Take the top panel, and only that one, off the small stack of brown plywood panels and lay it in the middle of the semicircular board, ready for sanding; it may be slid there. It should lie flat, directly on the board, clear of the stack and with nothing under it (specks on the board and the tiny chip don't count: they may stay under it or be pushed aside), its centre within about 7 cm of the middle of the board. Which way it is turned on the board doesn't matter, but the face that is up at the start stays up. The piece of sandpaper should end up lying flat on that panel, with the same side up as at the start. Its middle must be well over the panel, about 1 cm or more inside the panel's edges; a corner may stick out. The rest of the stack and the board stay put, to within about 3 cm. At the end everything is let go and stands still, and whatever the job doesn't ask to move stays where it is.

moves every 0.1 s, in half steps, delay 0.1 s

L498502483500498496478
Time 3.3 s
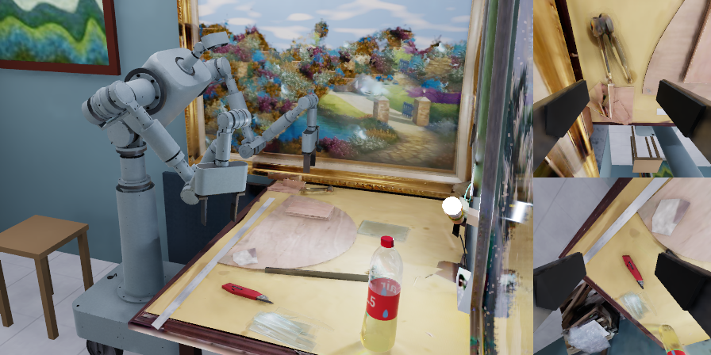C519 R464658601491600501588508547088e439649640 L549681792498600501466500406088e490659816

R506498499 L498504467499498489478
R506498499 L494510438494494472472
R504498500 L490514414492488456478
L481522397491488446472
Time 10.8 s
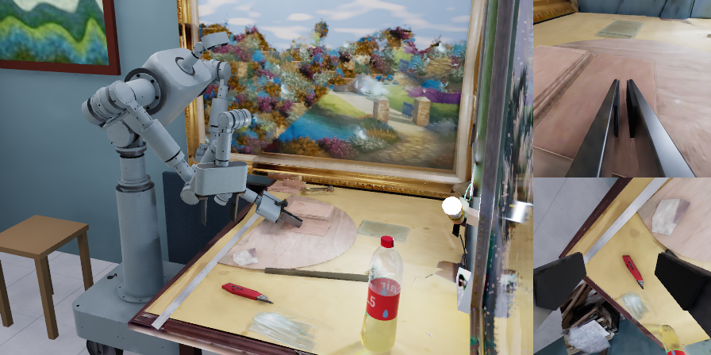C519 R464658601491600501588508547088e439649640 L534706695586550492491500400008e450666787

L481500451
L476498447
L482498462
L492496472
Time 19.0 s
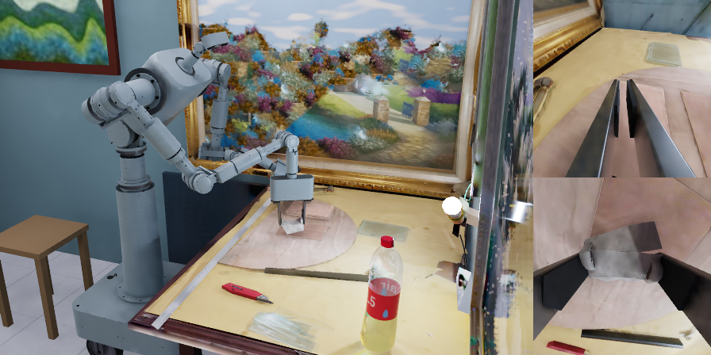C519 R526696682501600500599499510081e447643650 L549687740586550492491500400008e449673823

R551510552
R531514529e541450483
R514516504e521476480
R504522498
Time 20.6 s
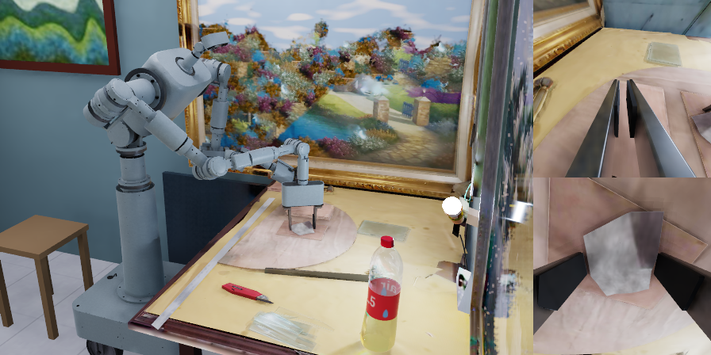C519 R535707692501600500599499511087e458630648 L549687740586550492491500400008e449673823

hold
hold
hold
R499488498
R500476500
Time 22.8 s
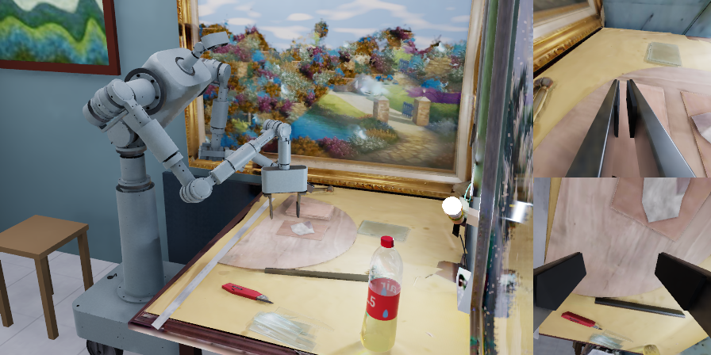C519 R517681662502600501599498511088e448638618 L549687740586550492491500400017e449673823

L500500500500500500540
L500500500500500500540
L500500500500500500525
L500500500500500500505
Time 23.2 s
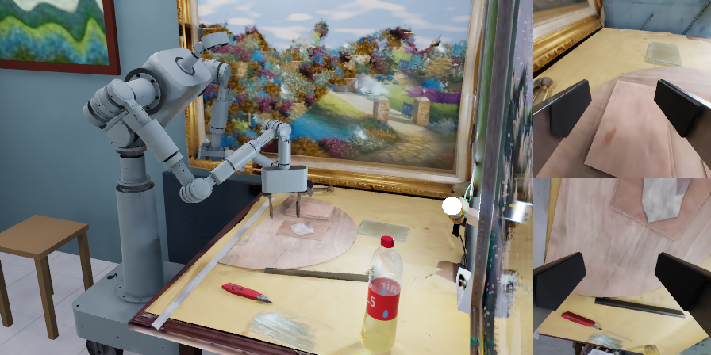C519 R517681662502600501599498511088e448638618 L549687740586550492491500400085e449673823

hold
hold
hold
hold
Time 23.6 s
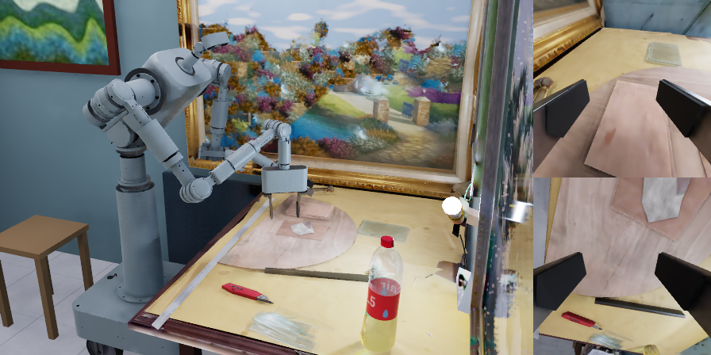C519 R517681662502600501599498511088e448638618 L549687740586550492491500400087e449673823

hold
hold
hold
hold
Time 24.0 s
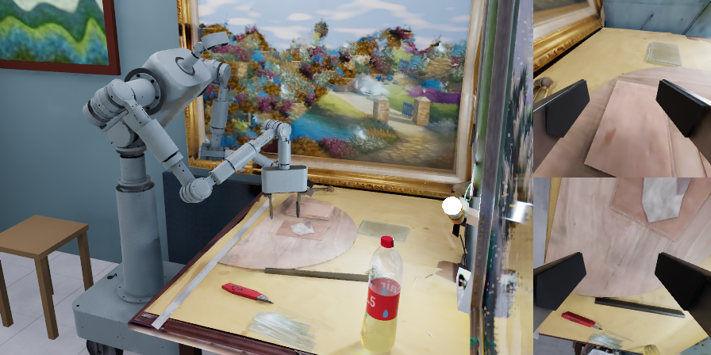C519 R517681662502600501599498511088e448638618 L549687740586550492491500400087e449673823

hold
hold
hold
hold
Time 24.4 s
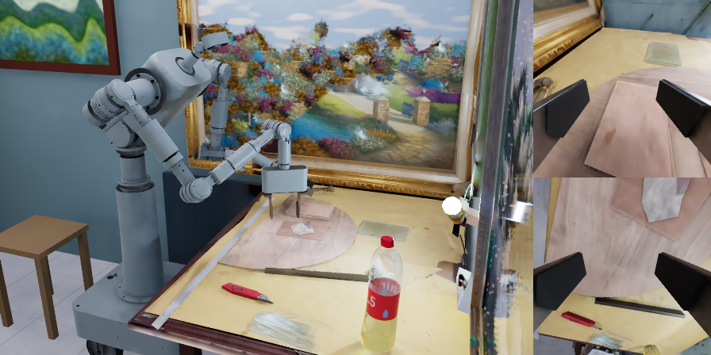C519 R517681662502600501599498511088e448638618 L549687740586550492491500400087e449673823

done
